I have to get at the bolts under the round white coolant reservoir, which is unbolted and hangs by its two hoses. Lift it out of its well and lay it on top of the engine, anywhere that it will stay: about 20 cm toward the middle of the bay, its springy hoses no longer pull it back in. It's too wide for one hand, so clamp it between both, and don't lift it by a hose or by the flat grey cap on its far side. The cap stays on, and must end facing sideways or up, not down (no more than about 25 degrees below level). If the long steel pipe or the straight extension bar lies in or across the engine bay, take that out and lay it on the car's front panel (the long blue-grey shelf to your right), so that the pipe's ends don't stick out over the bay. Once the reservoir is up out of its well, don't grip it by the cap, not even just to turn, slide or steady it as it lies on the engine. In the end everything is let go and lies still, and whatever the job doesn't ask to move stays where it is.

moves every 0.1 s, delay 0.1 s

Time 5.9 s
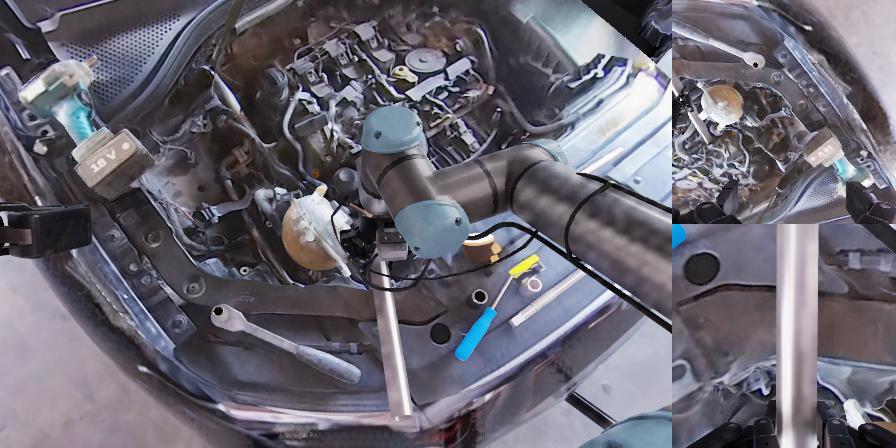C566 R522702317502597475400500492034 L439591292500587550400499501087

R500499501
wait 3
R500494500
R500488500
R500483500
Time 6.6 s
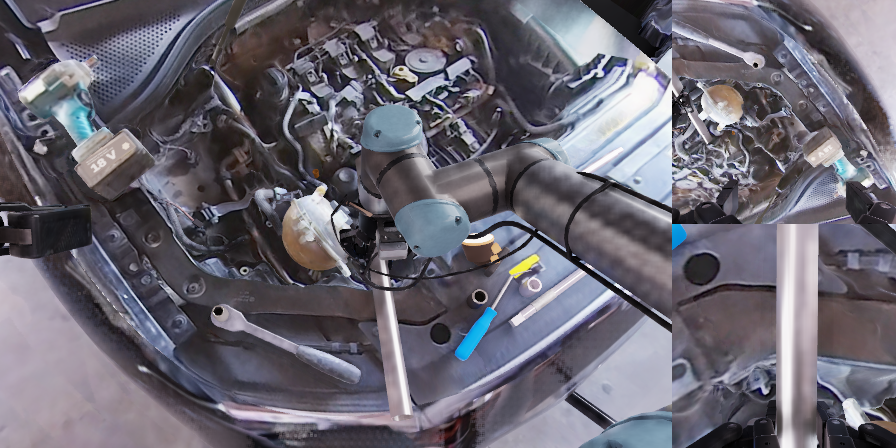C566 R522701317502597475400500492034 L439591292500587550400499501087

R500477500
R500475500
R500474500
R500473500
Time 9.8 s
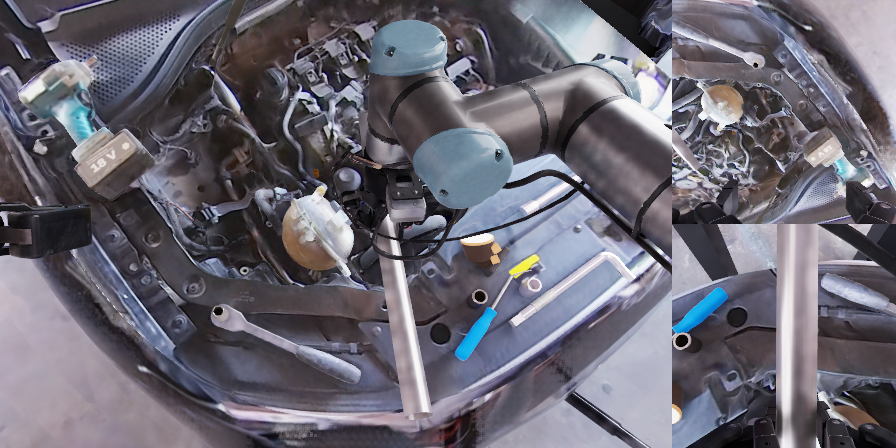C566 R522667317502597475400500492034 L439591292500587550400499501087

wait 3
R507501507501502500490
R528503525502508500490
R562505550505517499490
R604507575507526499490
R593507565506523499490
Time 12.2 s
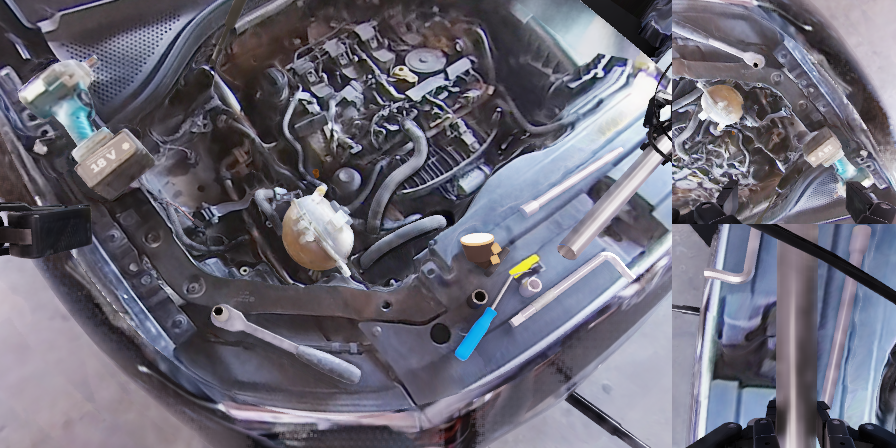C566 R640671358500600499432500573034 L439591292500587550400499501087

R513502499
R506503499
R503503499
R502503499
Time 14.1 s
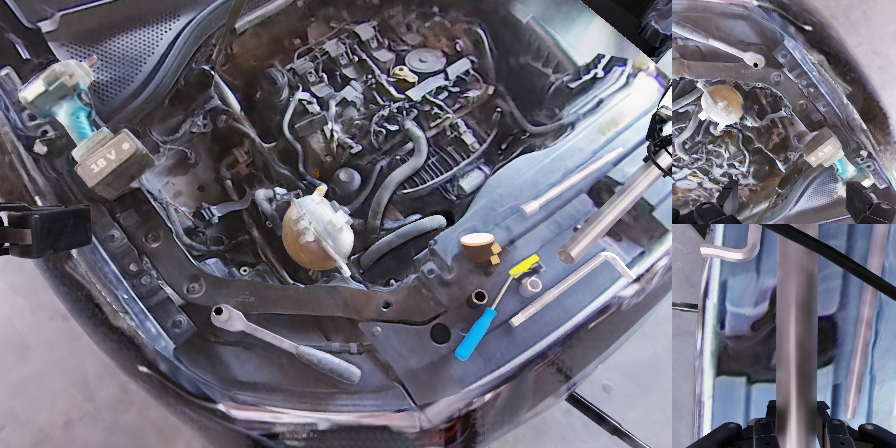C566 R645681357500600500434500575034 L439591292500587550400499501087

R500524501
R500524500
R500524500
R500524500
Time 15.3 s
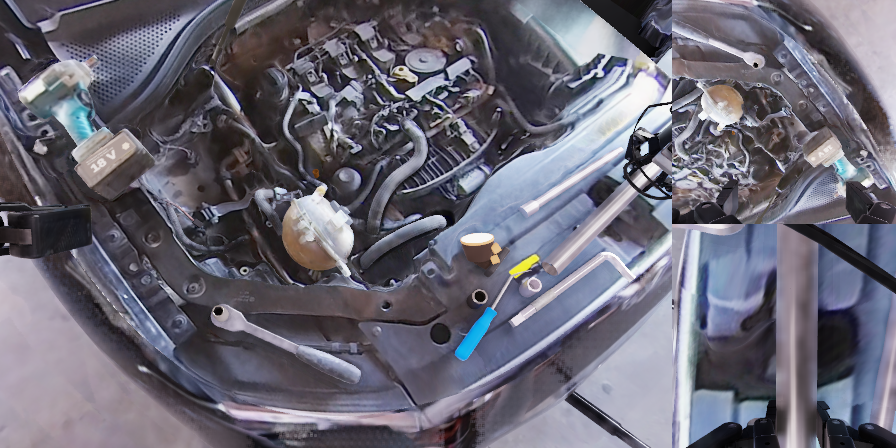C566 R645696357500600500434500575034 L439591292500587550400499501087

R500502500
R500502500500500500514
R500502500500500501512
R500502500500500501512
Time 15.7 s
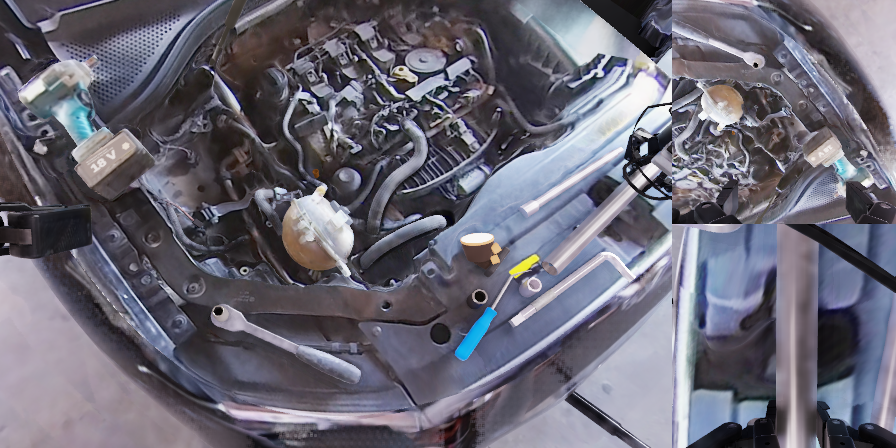C566 R645696357500600500434500575034 L439591292500587550400499501087

R500502500500500501512
R500501500500500500509
hold
hold
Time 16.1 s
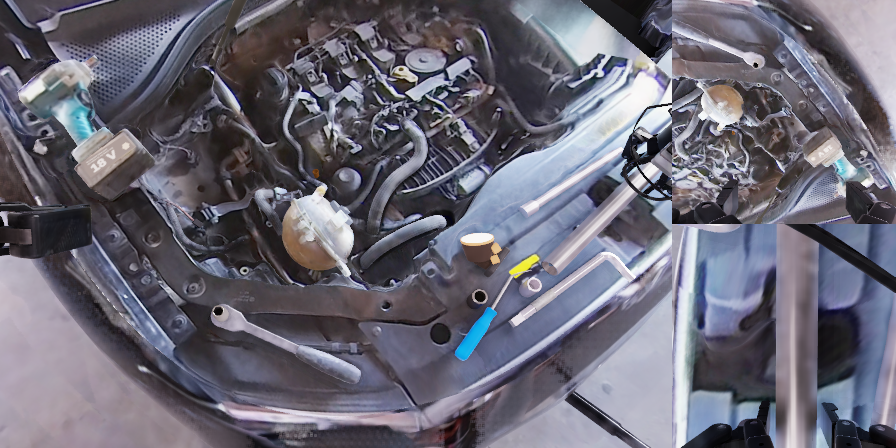C566 R645697357500600500434500575045 L439591292500587550400499501087

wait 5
R500494499
R500488499
R500488499
R500483500
R501480501
R501477501
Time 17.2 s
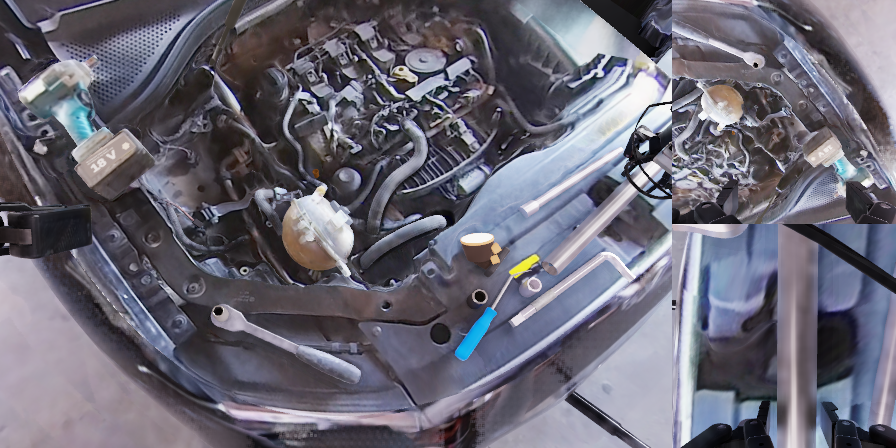C566 R644695357500600500434500575045 L439591292500587550400499501087

R501474501
R501474501
R501473501
R501473501
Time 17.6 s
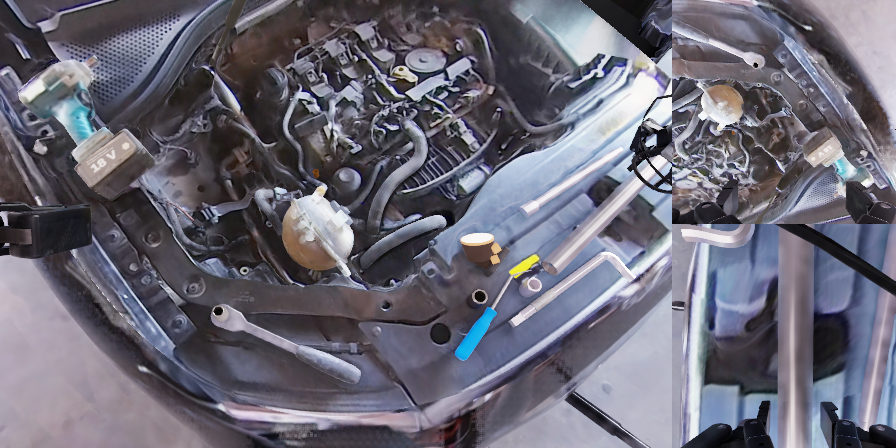C566 R645690357500600500434500575045 L439591292500587550400499501087

R501473501
R501472501
R500473501
R500473501500500500486
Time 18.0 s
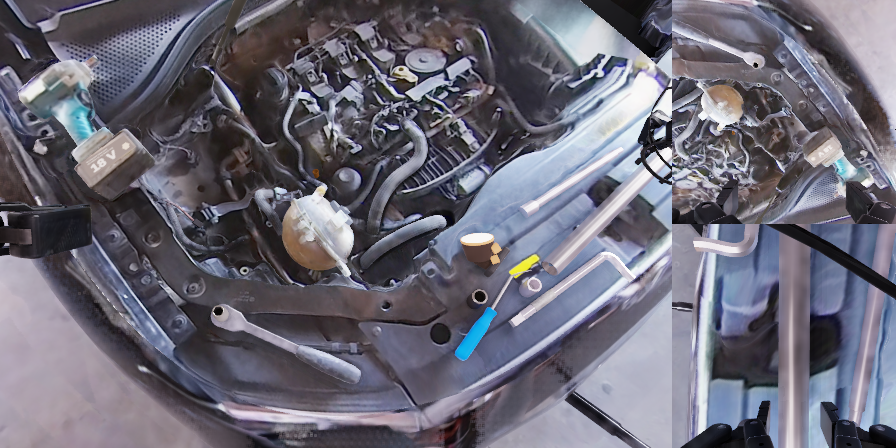C566 R645684357500600500434500575045 L439591292500587550400499501087

R500473500500500500486
R500473500500500500486
R501472500
R501473501
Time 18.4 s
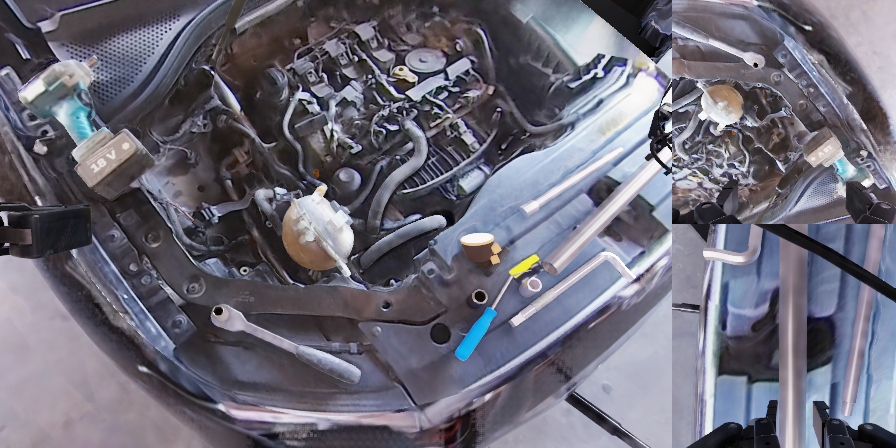C566 R644678357500600500434500575032 L439591292500587550400499501087

R501479501
R501485501
R501490500
R501493500
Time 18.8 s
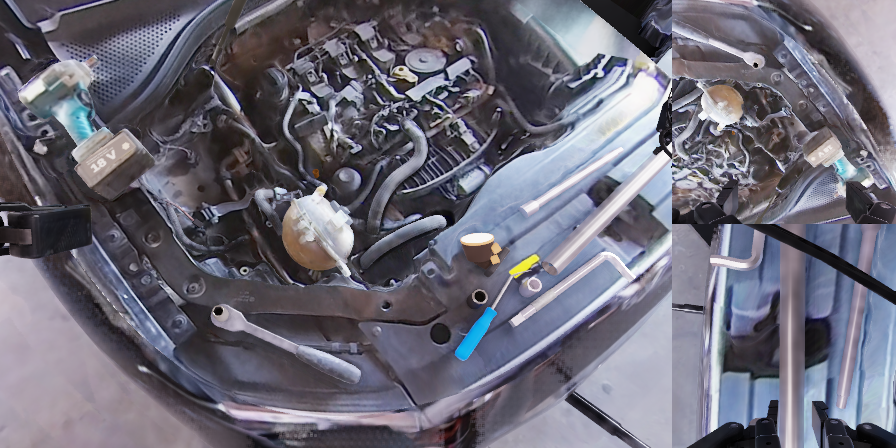C566 R645673357500600500434500575031 L439591292500587550400499501087

R500496500
R500498500
hold
hold
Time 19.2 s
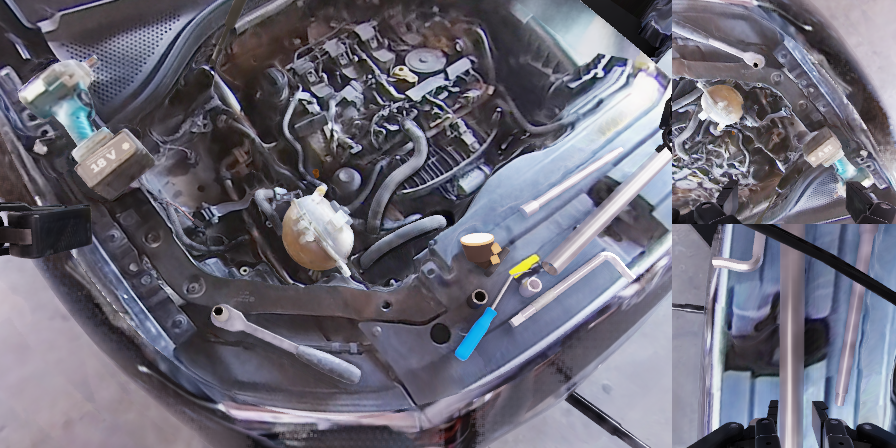C566 R645672357500600500434500575031 L439591292500587550400499501087

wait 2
R497502501500501501500
R489503502501503501500
R476505503501505503500
R459508504502509504500
R441509505503512506500
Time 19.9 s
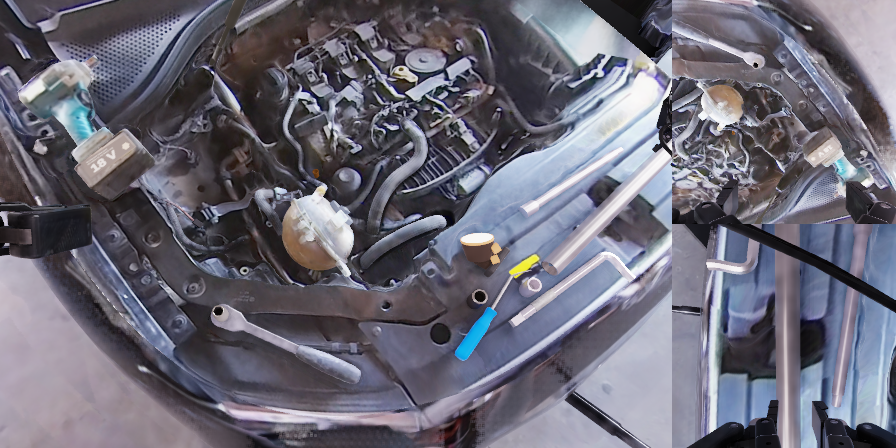C566 R642672358499600501436499577031 L439591292500587550400499501087

R425511504504516507500
R410512502504519509500
R398513499504521511500
R387514494503523513500
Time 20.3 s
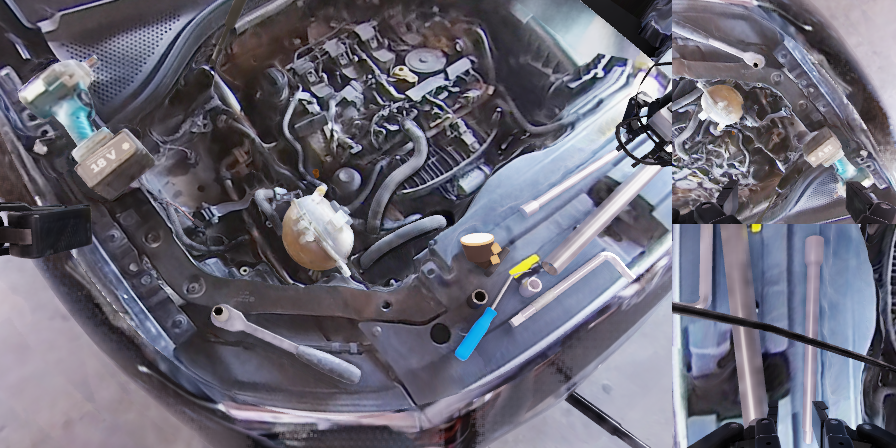C566 R626675359494600504446493584031 L439591292500587550400499501087

R379514488502525515500
R374513481500526516500
R371512475499527517500
R401509478498520513500
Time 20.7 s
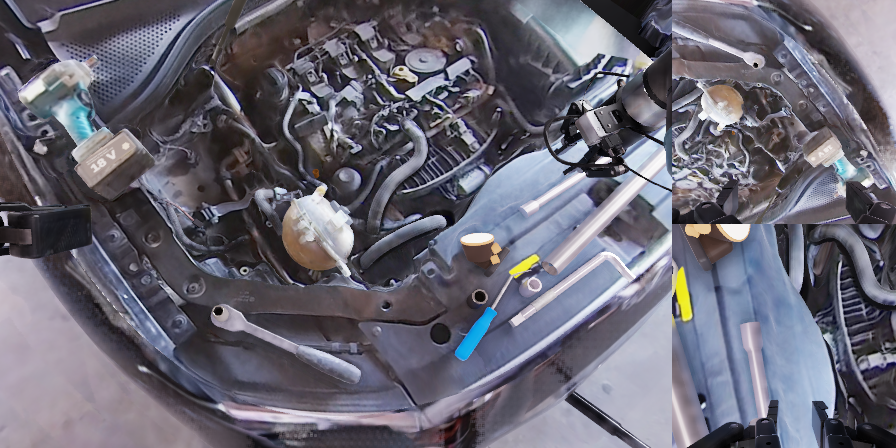C566 R598678356484598508465486593031 L439591292500587550400499501087

R402508473497520514500
R402507468496520514500
R397507461494521515500
R395506455492521516500
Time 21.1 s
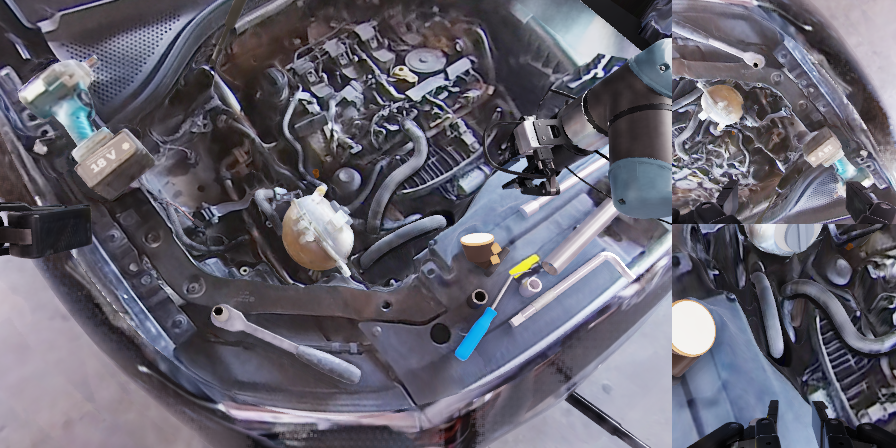C566 R573680350474596510484485598031 L439591292500587550400499501087

R398505451491521516500
R406503450490519515500
R417502452491517513500
R430501457491514511500
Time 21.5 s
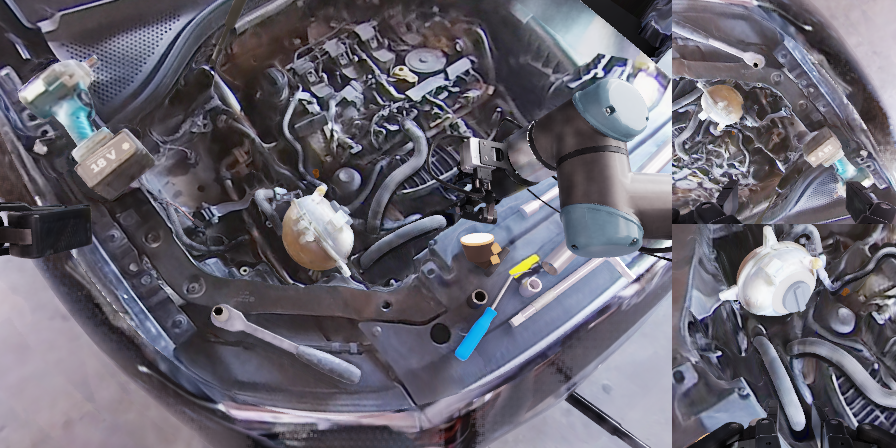C566 R549682339463592509503491600031 L439591292500587550400499501087

R445501463492511509500
R460501472494508507500
R475501482496505504500
R486500489498503503500
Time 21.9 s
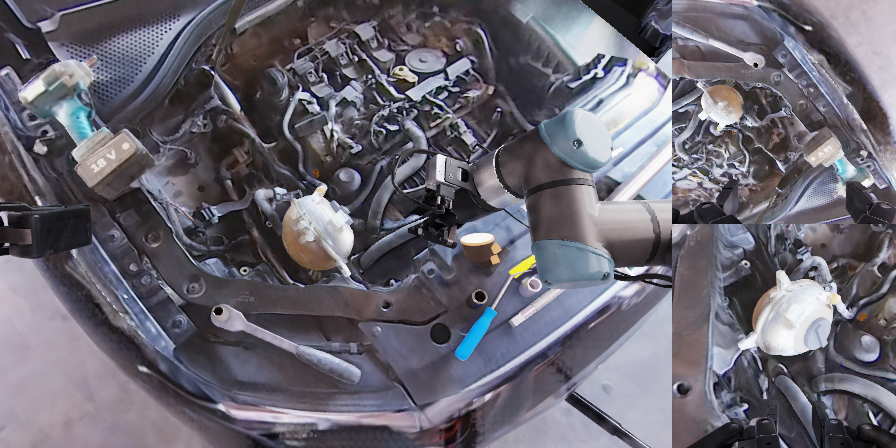C566 R535682329456590507514498599031 L439591292500587550400499501087

R492500494
R496500497
R498500498
hold
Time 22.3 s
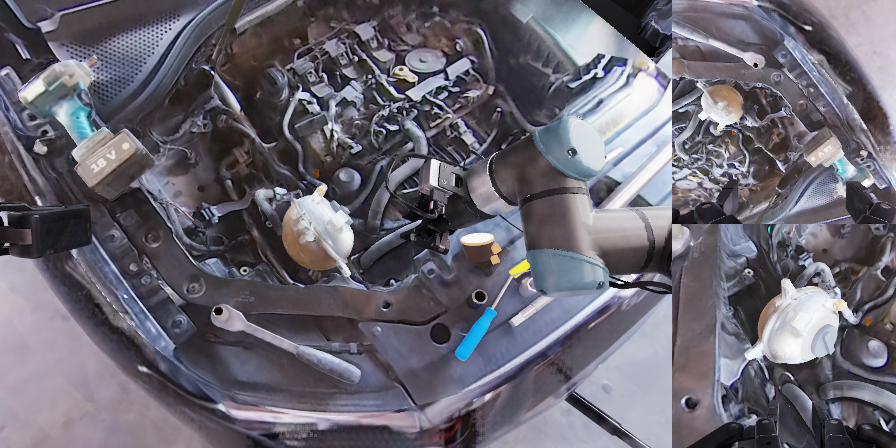C566 R532682328455589507515500599031 L439591292500587550400499501087

hold
L501501502499499499500
L505505508498497497500
L510511517495493494500
L517519528492487491500
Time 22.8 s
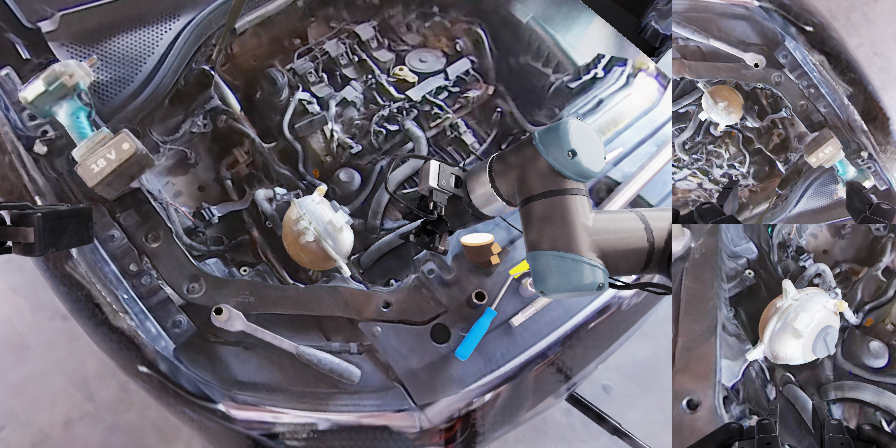C566 R532682327455589507516500599031 L439591292500587549400500500087

L523529539488482487500
L528540550485476484500
L533552559481471482500
L535564566478466480500
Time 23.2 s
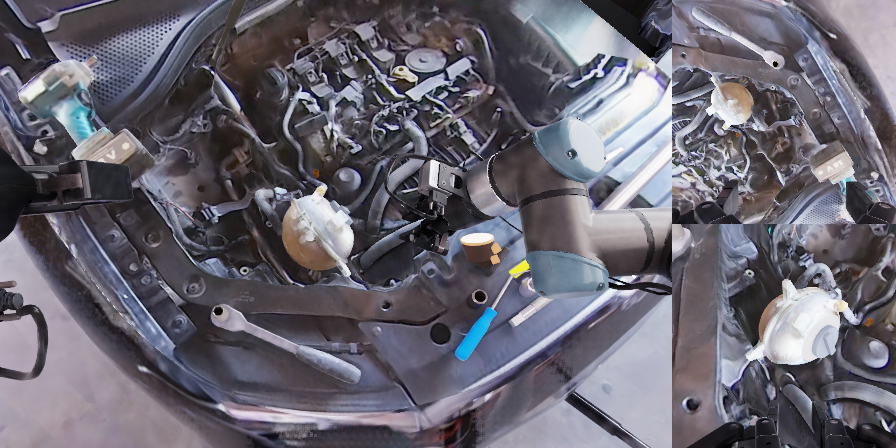C566 R532682327455589507516500599031 L444598301503591542401509486087

L536577571475461479500
L536589573473457479500
L535600573471454480500
L526580555477464485500
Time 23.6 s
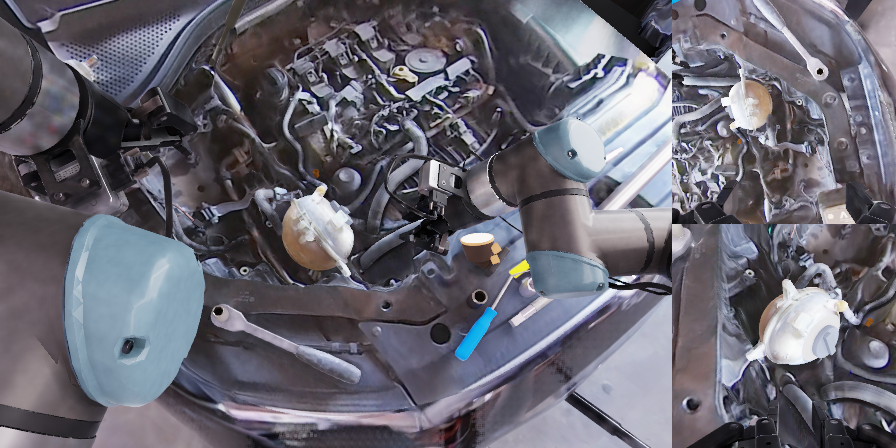C566 R532682327455589507516500599031 L453615318509597525413520454087

L523587553476463486500
L521594550475461487500
L520606550472457488500
L519615547470455489500
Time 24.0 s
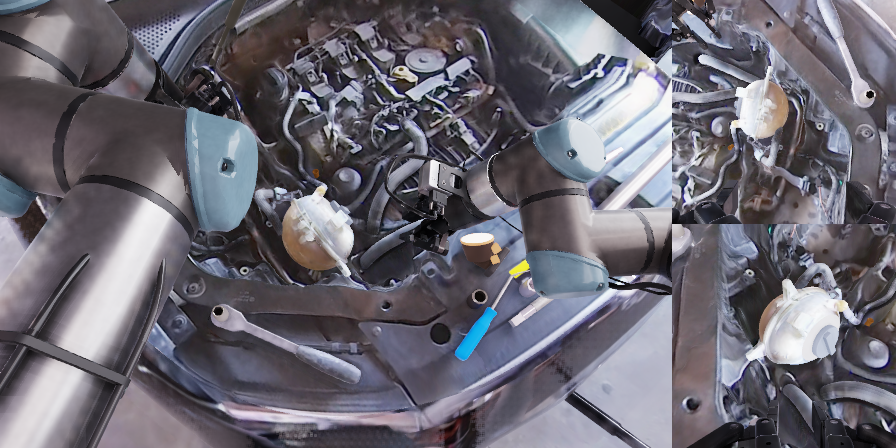C566 R532682327455589507516500599031 L459637331516598508436517425087

L516618541470455490500
L513615534471457492500
L510607527473461493500
L508595520476467495500
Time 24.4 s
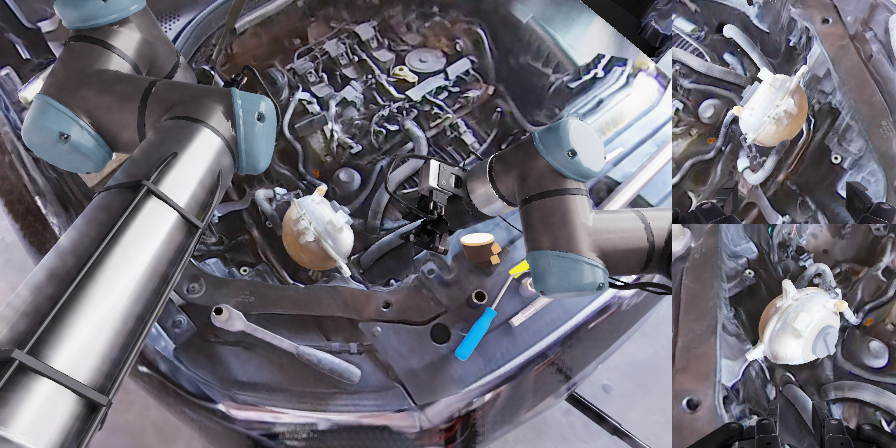C566 R532682327455589507516500599031 L463664342525596491469500405087

L505578514480473496500
L503558509485480498500
L502537506491487499500
L501521503495493499500
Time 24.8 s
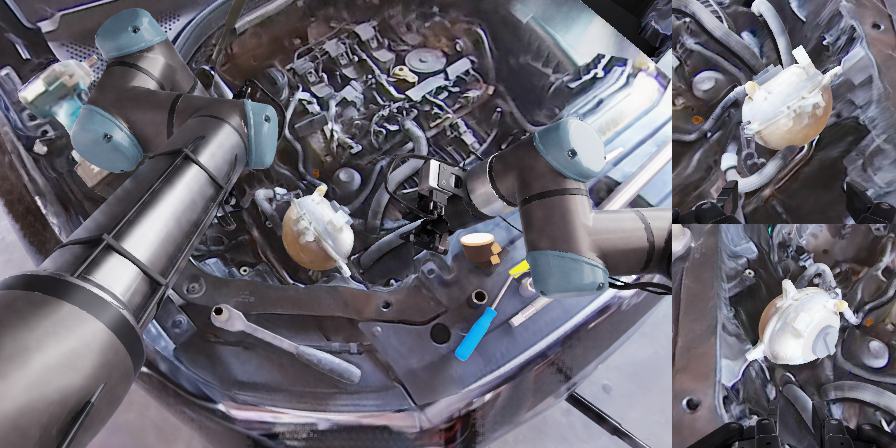C566 R532682327455589507516500599031 L465684346532593482492483402087

L501511502498496500500
L500505501
L500502501
hold
